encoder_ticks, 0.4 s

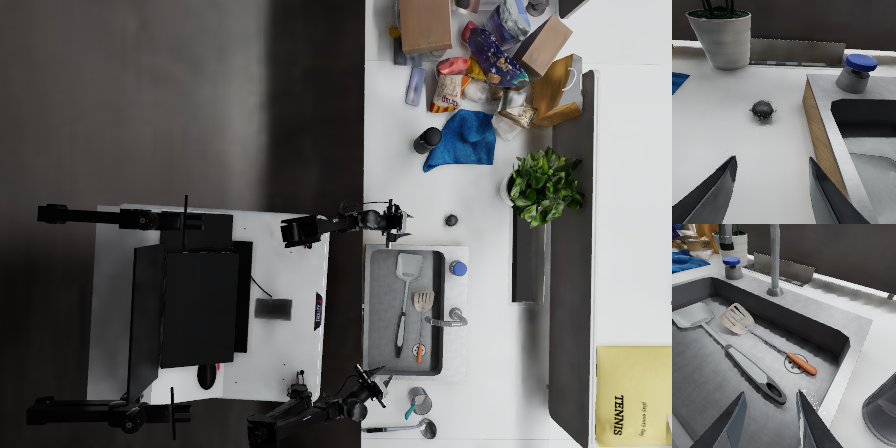R joints 10 57 18 19 -27 -14, 301 -177 142, 74 58 -33, 63 -77 6, 40. L joints 13 73 14 44 15 0, 352 334 110, 95 -4 -30, -2 -100 8, 57. Camera 67 349 2000, 2 -1 -100, 100 6 1
2159,2693,2253,2268,1735,1883,40,2192,2874,2209,2547,2215,2048,57

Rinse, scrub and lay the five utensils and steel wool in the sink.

2262,3077,2653,1929,1613,1580,39,2218,3135,2471,2451,2268,2135,56
